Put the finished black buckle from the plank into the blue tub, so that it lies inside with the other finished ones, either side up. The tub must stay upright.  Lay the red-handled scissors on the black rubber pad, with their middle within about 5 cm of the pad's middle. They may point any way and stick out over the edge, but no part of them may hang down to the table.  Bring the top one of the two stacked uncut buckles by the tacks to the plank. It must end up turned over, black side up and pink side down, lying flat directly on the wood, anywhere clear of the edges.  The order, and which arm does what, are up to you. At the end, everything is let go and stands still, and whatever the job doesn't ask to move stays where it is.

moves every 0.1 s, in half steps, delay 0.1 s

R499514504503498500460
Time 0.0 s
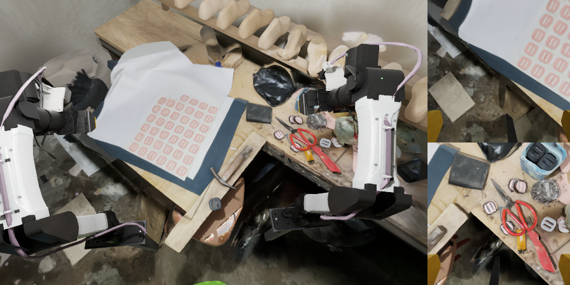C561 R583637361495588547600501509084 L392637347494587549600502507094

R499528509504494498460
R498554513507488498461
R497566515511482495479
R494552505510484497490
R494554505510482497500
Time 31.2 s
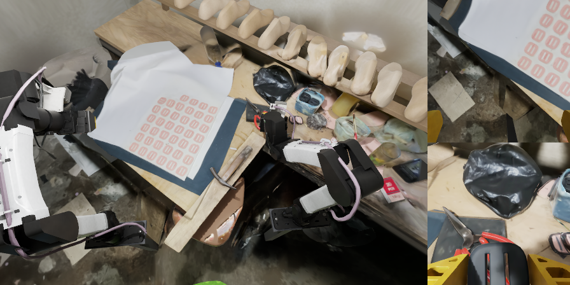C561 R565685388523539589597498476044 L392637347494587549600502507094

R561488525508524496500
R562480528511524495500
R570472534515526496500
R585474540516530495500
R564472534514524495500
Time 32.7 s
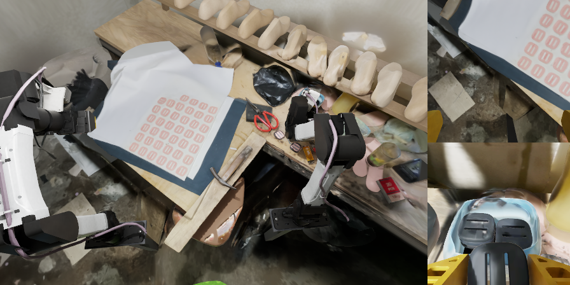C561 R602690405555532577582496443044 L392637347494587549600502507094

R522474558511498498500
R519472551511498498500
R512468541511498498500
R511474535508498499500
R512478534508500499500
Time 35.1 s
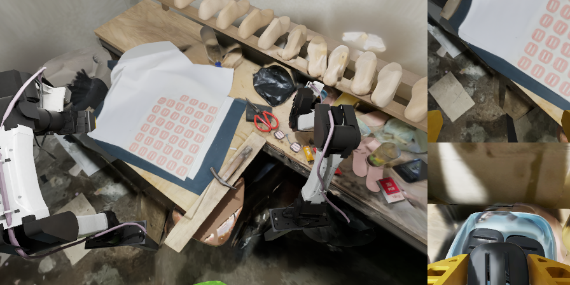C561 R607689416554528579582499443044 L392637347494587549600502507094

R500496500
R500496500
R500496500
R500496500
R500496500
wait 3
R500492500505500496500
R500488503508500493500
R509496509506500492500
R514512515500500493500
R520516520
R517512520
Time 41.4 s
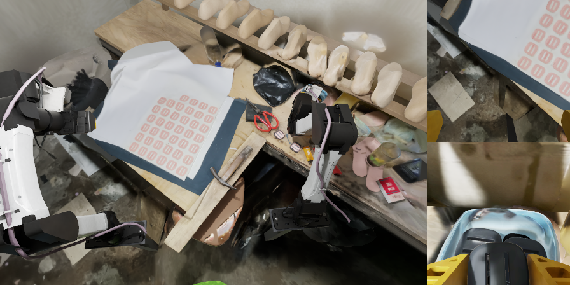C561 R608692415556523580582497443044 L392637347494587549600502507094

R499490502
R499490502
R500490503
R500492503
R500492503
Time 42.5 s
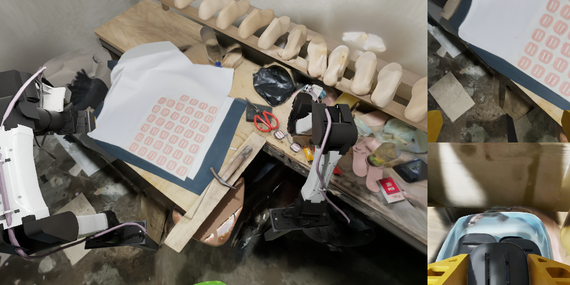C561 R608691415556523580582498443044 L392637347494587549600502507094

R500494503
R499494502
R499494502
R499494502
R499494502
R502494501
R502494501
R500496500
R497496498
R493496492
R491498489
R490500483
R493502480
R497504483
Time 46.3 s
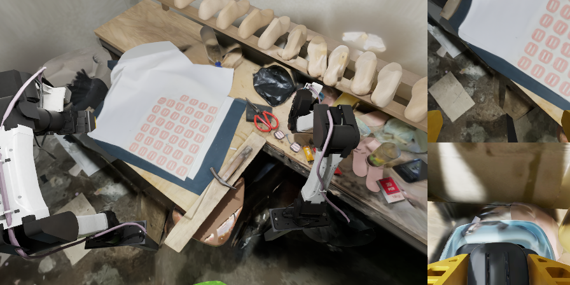C561 R607690415556528578582496443044 L392637347494587549600502507094

R510494520505498504500
R511494518505498504500
R511494518
R508500513
R502510507
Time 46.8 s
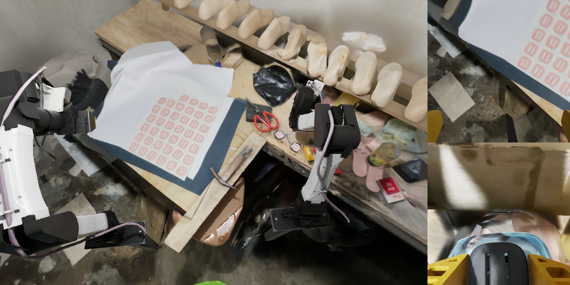C561 R608688417555526579582498443044 L392637347494587549600502507094

R499514504
R502510501
hold
hold
hold
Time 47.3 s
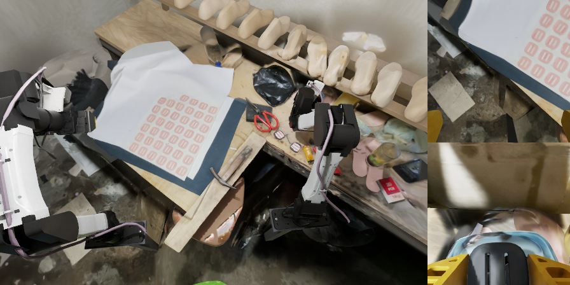C561 R609689418554527579583498444044 L392637347494587549600502507094

hold
hold
R500500500500500500514
R500500500500502500512
R500500500500500500506
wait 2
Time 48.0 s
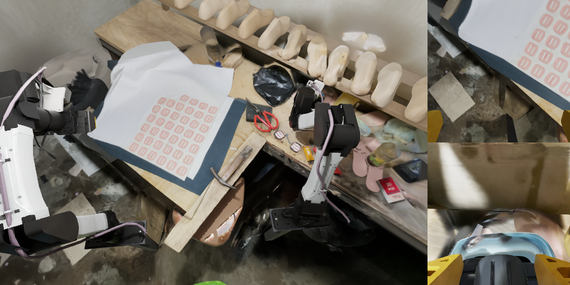C561 R609689418554527580583499444056 L392637347494587549600502507094

hold
R491490489501500498500
R485480477502500497500
R468478452500498500500
R456472431497498500500
R452464440502496501500
R450472439500494503500
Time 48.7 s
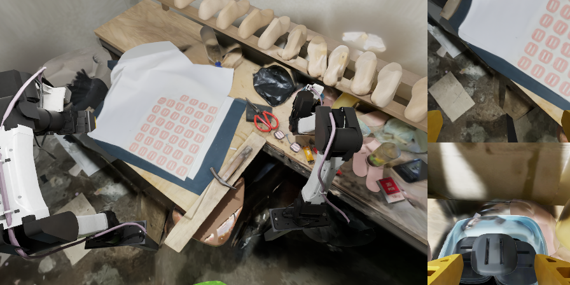C561 R604687410553529580584498446056 L392637347494587549600502507094

R452492427494492505500
R458502429491492506500
R464500444487484508500
R470504453482478511500
R469514458477472515500
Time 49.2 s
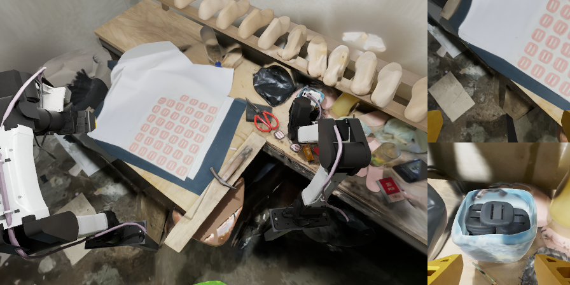C561 R597690398544543578588494453056 L392637347494587549600502507094

R471516462475468517500
R477522463475468517500
R478520469479470515500
R477516473485472511500
R479506482491478506500
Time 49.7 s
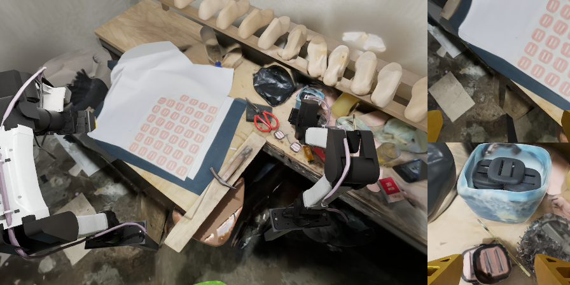C561 R596695393529560575594497466056 L392637347494587549600502507094

R482502484492480504500
R484504481492482504500
R489502482492482504500
R489498485493482502500
R488498486493482502500
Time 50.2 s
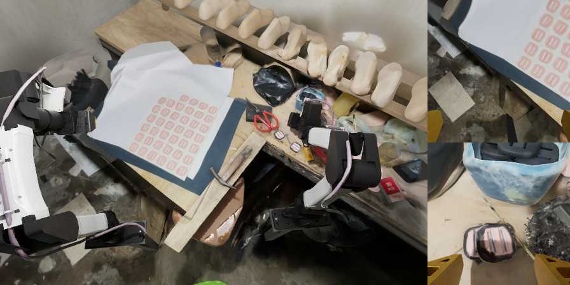C561 R594699389520568571596499473056 L392637347494587549600502507094

R488494489496484502500
R491486496502488501500
R492480501506490499500
R493480502506492499500
R494480501504494498500
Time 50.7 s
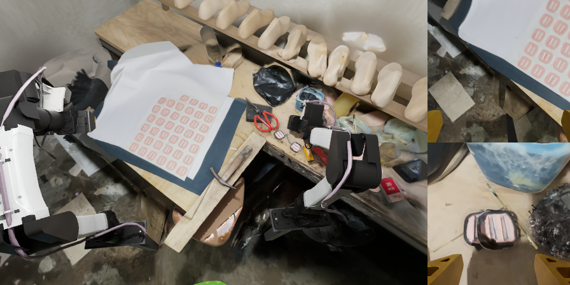C561 R594701388516571569597500478056 L392637347494587549600502507094

R496480502505494496500
R496478502505494496500
R498480503507496498500
R499490502
hold
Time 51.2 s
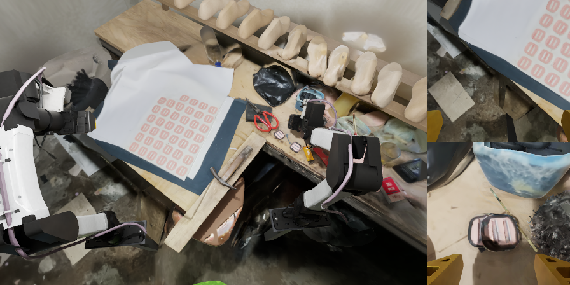C561 R593698388515569571598500480056 L392637347494587549600502507094

hold
R500502497
R500504497
R500504497
R500504497
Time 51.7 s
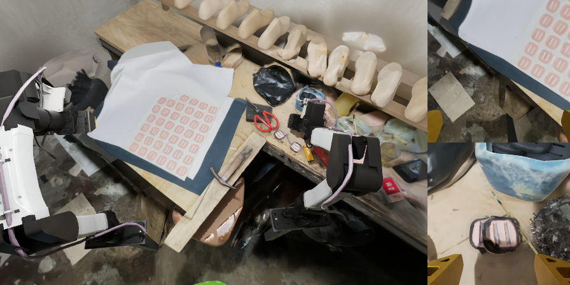C561 R593697389515568572598500480056 L392637347494587549600502507094

R499506494
R499506494
R501504496
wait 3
R503510512498502506500
R506518526499504512500
R508528540499506519500
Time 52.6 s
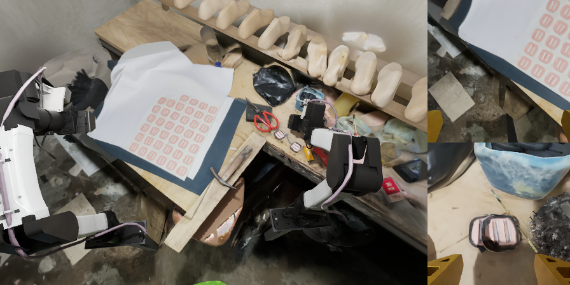C561 R594699389514569571598501480056 L392637347494587549600502507094

R506530549499508522500
R505524548502508521500
R502514538503506517500
R502516531502504514500
R502516528502502511500
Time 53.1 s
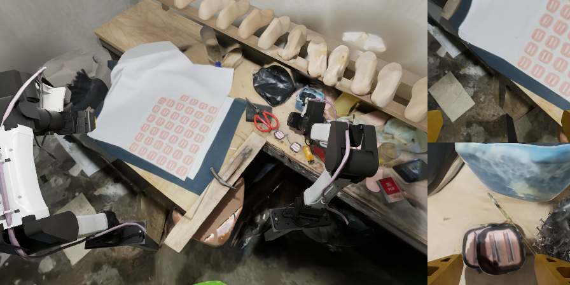C561 R595704394510571570597510476056 L392637347494587549600502507094

R503518527500502507500
R502514521
R503512520
R503514520
R503520520
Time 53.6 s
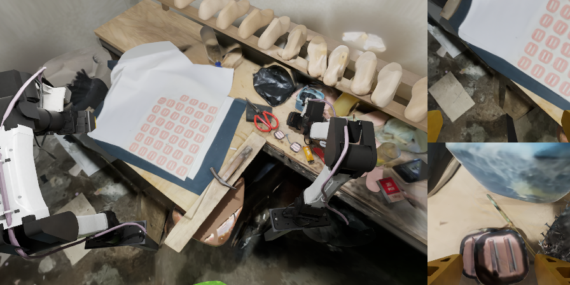C561 R595706396509571570596512476056 L392637347494587549600502507094

R503520517
R502514514
R502508514
R502506514
R502506514
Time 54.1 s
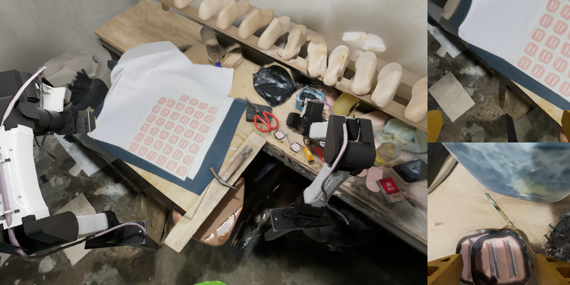C561 R595708396509571570596512476056 L392637347494587549600502507094

R502506514
R502504511
R502500507
R502498504
hold
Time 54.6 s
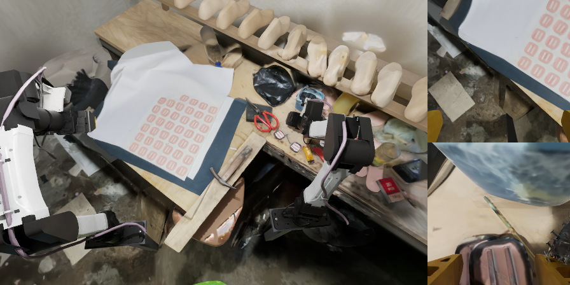C561 R595709398509571570596513475056 L392637347494587549600502507094

hold
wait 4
R500502500500500500495
R500502500500500500495
R500500500500500500492
R500500500500500500492
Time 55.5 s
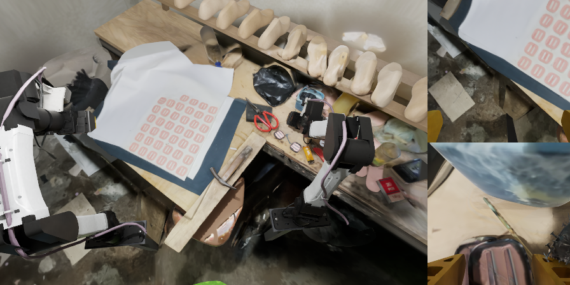C561 R595709398509571570596513475047 L392637347494587549600502507094

R500498500500500500492
R500500500500500500492
R500498500500500500495
R500498500500500500495
R500498500500500500506
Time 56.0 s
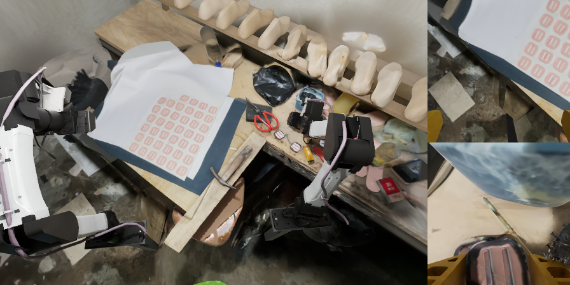C561 R595709398509571570596513475046 L392637347494587549600502507094

hold
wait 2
R497482498 L518506503505508496470
R495464496 L534510505510514493470
R483438485511500495500 L555518506514522488485
R473414480523502489500 L574518504517530483500
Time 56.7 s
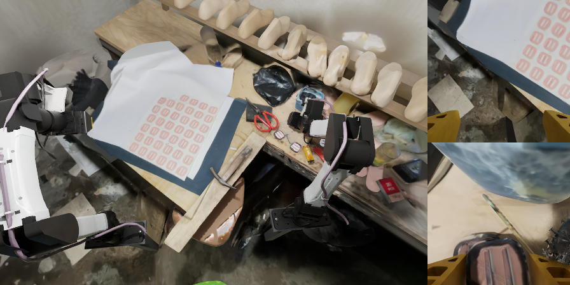C561 R595707397508572569596513475046 L395639348498585552600501504065

R470418473524502488500 L570516502516530485500
R449442468513498502500 L573518502517530483500
R438462467503496520500 L576520504517532483500
R436474468499496524500 L573520502515530483500
R424470472499492532500 L573518502515532483500
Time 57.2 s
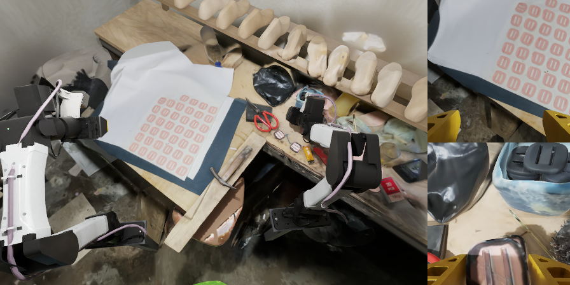C561 R588692394506564576596519477046 L407642350514577562599493487065

R416468473500490534500 L576520501517532483500
R418468477500488534500 L570518499515530483500
R415460480503488537500 L574518497515532483500
R411456479502488538500 L574520500516532482500
R416454483504488535500 L572520496515532483500
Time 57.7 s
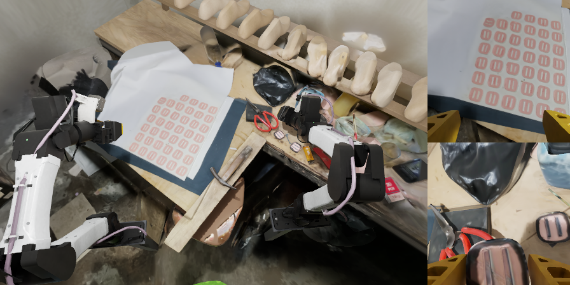C561 R574688389488566574591538481046 L419646352531567567594488468065

R414450482506488536500 L574522494513532482500
R411450479504488538500 L575520496516532482500
R415456477501488536500 L569520494513530482500
R414462475500488537500 L571522490511530481500
R411464472500488540500 L575520493511532481500
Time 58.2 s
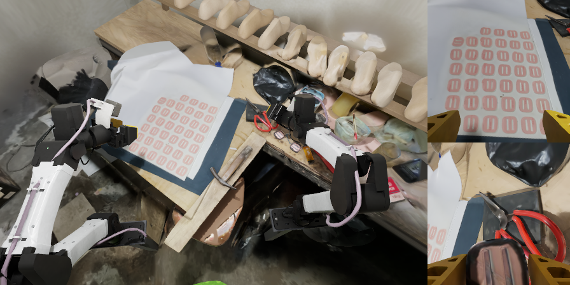C561 R557681386467559574580559488046 L432650354551553568584486448065

R417466471501488536500 L570520489510528483500
R416472466500488537500 L570522489509530481500
R415484457497488538500 L571524490510530483500
R421494455494488535500 L566524491507528483500
R419498451491488536500 L567532490505530484500
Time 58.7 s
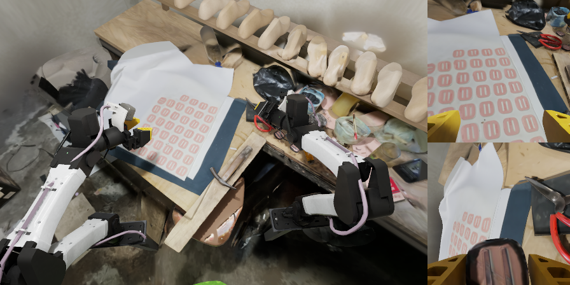C561 R542674383450547572565576495046 L445651355566539564573488432065

R418498450493488537500 L568536492505532484500
R424500452494488532500 L564536490503530485500
R423504449491488533500 L565538488503530485500
R422502448491490536500 L568536488506532485500
R428506450491490533500 L564536487502530487500
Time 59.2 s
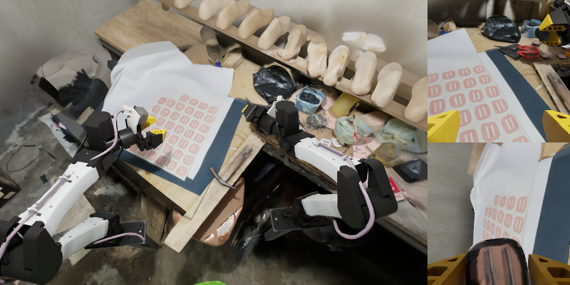C561 R527671377436534569548588501046 L455654357579525557560492420065

R429512451488490531500 L564542487499530487500
R428516452486490532500 L565538488505532486500
R433522456486490527500 L561538488502530487500
R434528454483492527500 L561544485501530488500
R436524458486494527500 L561540485501530488500
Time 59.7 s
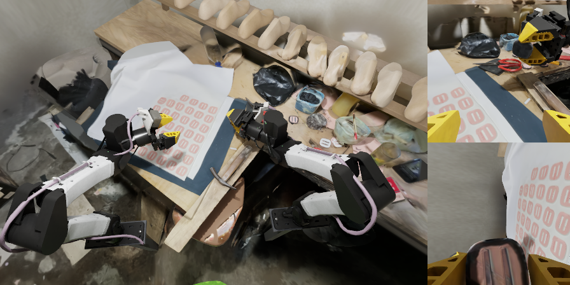C561 R511668370423517561525597505046 L467658358589512544545497411065

R440524461487496525500 L558540485500530490500
R466530472487500515500 L539536484494522495500
R475530477487500511500 L533528485495520496500
R477524478490500510500 L534514488502518494500
R473522476493498510500 L534514490502518494500
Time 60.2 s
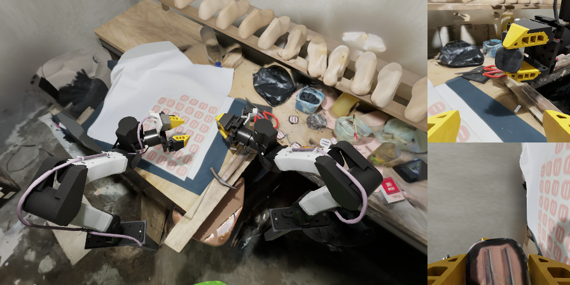C561 R500667365418506557510599503046 L475663357594506533533499406065

R477524478491500509500 L530514492501516496500
R483524480491500506500 L526504494501514496500
R486524482492500504500 L525498496504512495500
R487522483495500504500 L526496499504512495500
R487522483 L524498501504512495500
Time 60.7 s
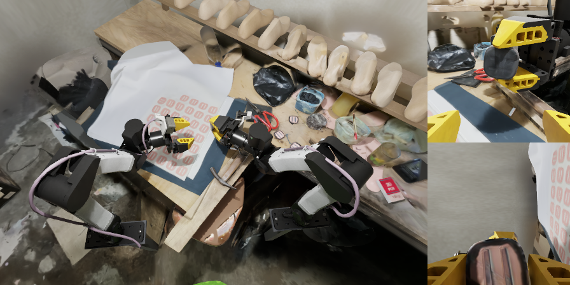C561 R495667363417501555502600502046 L479666357596503527527501404065

R486522482494500501500 L523500499502512497500
R489518485 L520498497502510497500
R494516488 L515494496501508498500
R499514492 L514494498500506497500
R499512492 L511494498500506497500
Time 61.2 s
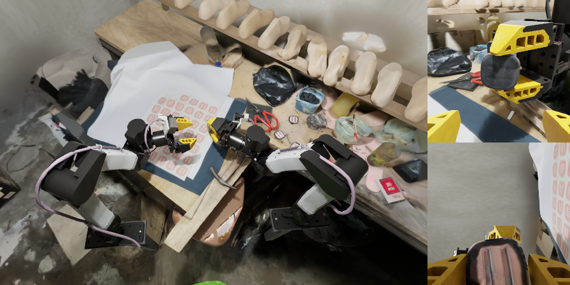C561 R494668362416501555501600500046 L480666357597501525525501403065

R499512492 L511496498
R500514493 L511496498
R504514495 L508496499
R504512495 L506496499
R502506497
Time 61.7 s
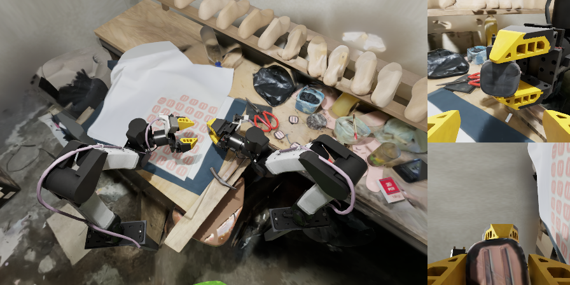C561 R494669361417502556502600500046 L481666357597501523523501403065

hold
hold
hold
L515498503500500500495
L531498508500500500495
L539498511
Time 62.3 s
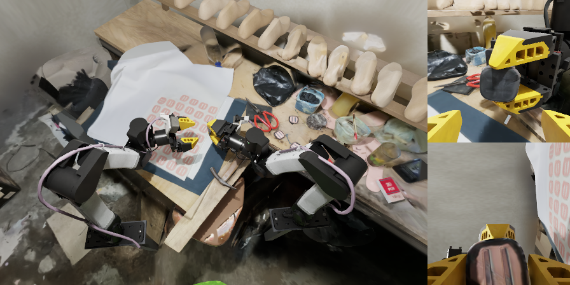C561 R494669361417502556502600499046 L484665356598500520520501402060

L535502516
L527504520499492502500
L522504521499490502500
L511504518499490502500
L510504517499490502500
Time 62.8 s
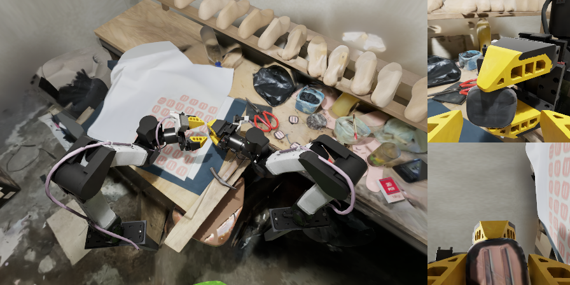C561 R494669361417502556502600499046 L491664357598500518518502402060

L510504517499492502500
L514506515498492503500
L514506515498492503500
L511506515499492502500
L507504515500492500500
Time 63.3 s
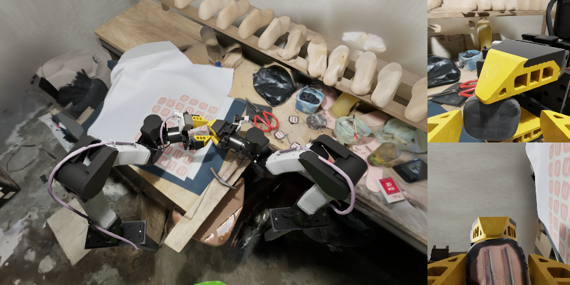C561 R494669361417502556502600499046 L494664358598500519519501402060

L501506513499492502500
L499504512500494500500
L497500510502494501500
L497502510500494500500
L497500510500494500500
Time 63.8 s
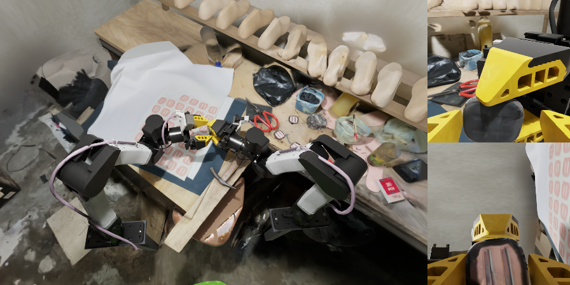C561 R494669361417502556502600499045 L494665359598500519519501402060

L497500510500494500500
L497500508
L498502506
hold
hold
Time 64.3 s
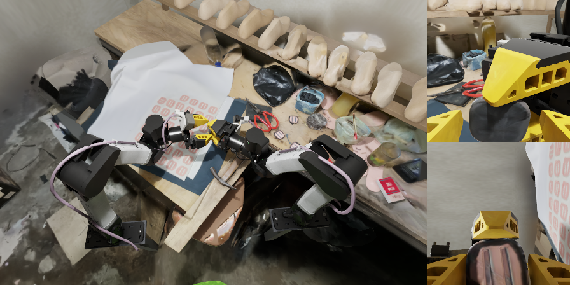C561 R494669361417502556502600499045 L494665360598500522522501402060

hold
L500500500500500500495
L500500500500500500495
L500500500500500500490
L500500500502500501490
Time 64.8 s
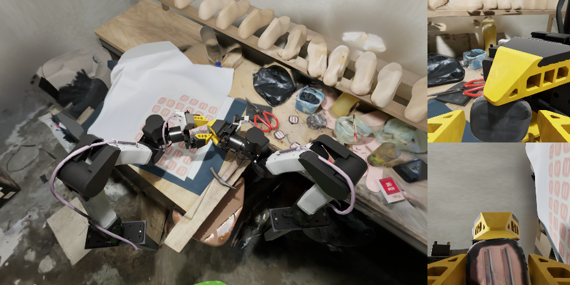C561 R494669361417502556502600499045 L494665360598500522522501402052

L500500500500500500490
L500500500500500500490
L498500499500500500490
L498500499500500500490
L498500499500500500495
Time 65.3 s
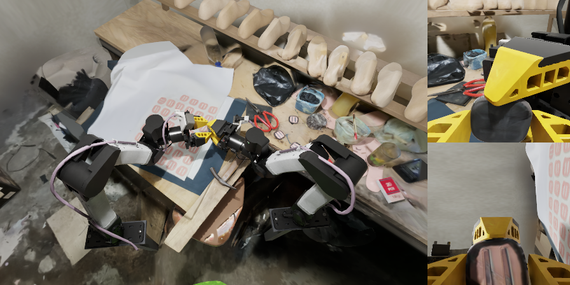C561 R494669361417502556502600499045 L494665360598500522522501402045

L498500499500500500495
L498500499500500500495
L498500499500500500505
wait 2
R500498500500500503529
R500500500500500503529
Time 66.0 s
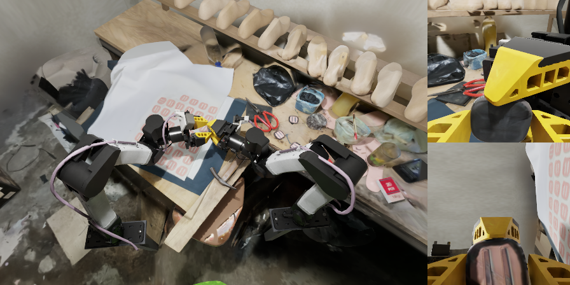C561 R494668361417501556501600500066 L494665360598500522522501402045

R499502502499500502516
R499508502
R499508502
R499508502
R503508502 L483500493
R508508503498504499500 L465500487
R516508505498506499500 L459508468495498511500
R524504508498508499500 L457504454490496517500
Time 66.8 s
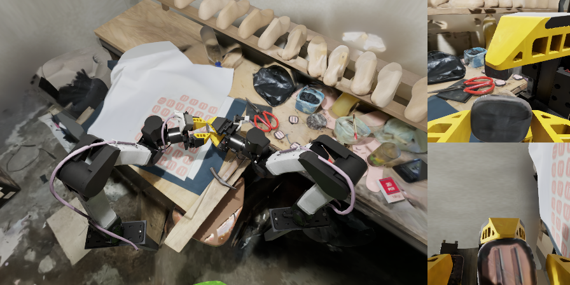C561 R494670360417502556502600500074 L490669358597507524524495403045

R532498511500510500500 L477494441491494526500
R538490516500512503500 L493492442493490530500
R549486518502516504500 L505500446494486535500
R553486519502516504500 L513508445493484537500
R559486521502518504500 L514508451493482537500
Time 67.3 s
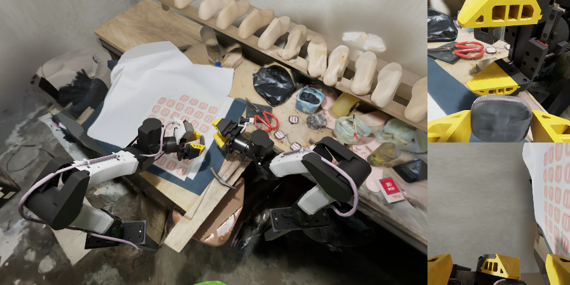C561 R500671361420503559503600499074 L489672346591533524530485406045

R562484523502520504500 L515498459496480536500
R544484517503516502500 L515488466497478535500
R526486512503510502500 L517480470496478532500
R516490509502506501500 L517482470494476532500
R513494509500506500500 L518486469489474532500
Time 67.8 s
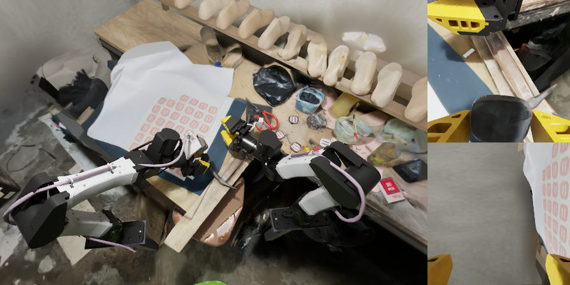C561 R506670363423502564502600499074 L492679333574563524541485410045

R511492508502506501500 L518486466489474532500
R511490508502506501500 L519492467486474532500
R510490507 L518504469484472533500
R508494506 L517516470482472534500
R503498502 L514524473481472536500
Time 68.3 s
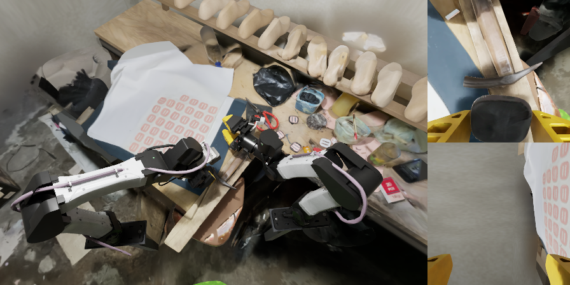C561 R508669364425501566501600500074 L495682321548585520555488418045

L516526475482474534500
L514532478482474534500
L512536477481474533500
L513542479481474533500
L511548481480476535500
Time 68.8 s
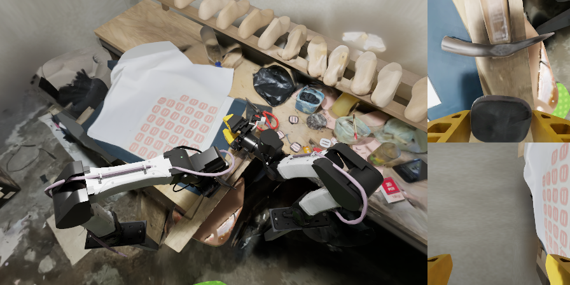C561 R508669364425501567502600500074 L496690315522597511567493426045

L510552483480478535500
L510550483481478533500
L511534485486484522500
L512528487492490511500
L510524490496492505500
